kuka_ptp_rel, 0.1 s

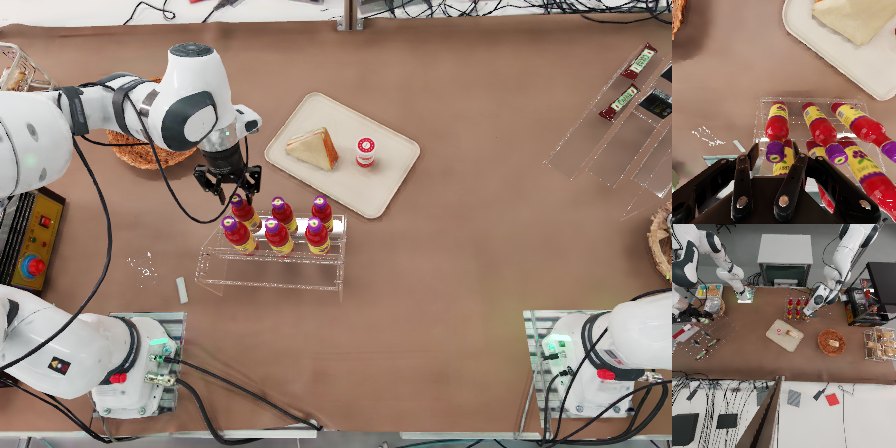R joints -25 -3 -8 -138 -12 116 -25, 313 -250 179, -34 1 -94, -1 -100 -1, 58. Camera -34 -499 1008, 33 3 -94, 0 -100 -3

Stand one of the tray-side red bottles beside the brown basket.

PTP_REL {A1 -0.01, A2 -0.01, A3 -0.02, A4 -0.12, A5 -0.13, A6 0.15, A7 0.05}
GRIP(17.8)
